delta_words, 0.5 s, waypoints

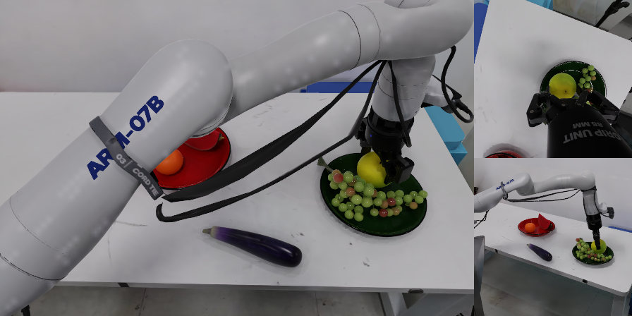R 305 551 455, 19 97 13, 37 5 -93, 76. Camera 611, -1 75 66, 100 2 0

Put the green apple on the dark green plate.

R down 4 tipaway 0 close 4
